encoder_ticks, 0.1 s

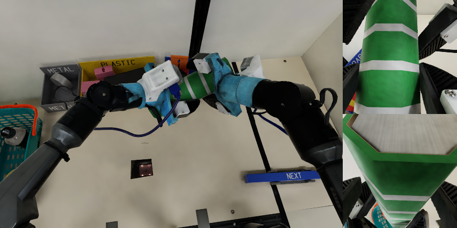R joints 6 81 -73 29 44 46, 402 -160 253, 63 40 -66, -51 -42 -75, 87. L joints -34 111 -95 -58 40 81, 395 -129 233, 29 -83 -47, -96 -25 -15, 68. Camera 114 -36 706, 41 -7 -91, -13 -99 2
2116,2972,1214,2376,2549,2567,87,1657,3307,969,1385,2504,2972,68

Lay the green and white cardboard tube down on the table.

2104,2972,1216,2376,2547,2566,92,1657,3303,968,1384,2505,2971,27
